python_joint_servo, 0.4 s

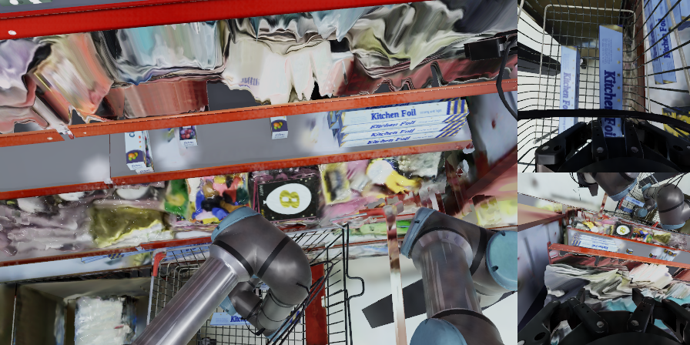R joints 42 -132 94 -76 -68 -34, 321 -391 543, 53 -2 -85, 14 99 7, 87. L joints 25 9 94 -193 -90 47, 298 53 -543, 0 0 -100, 93 -37 0, 34. Camera 58 162 1226, 32 -16 -94, -45 -89 0
right.servo_j([0.735, -2.298, 1.642, -1.328, -1.179, -0.595])
right.gripper.move(0.087)
left.servo_j([0.435, 0.157, 1.647, -3.376, -1.572, 0.816])
left.gripper.move(0.034)

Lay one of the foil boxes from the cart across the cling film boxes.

left.servo_j([0.440, 0.103, 1.722, -3.396, -1.572, 0.822])
left.gripper.move(0.000)
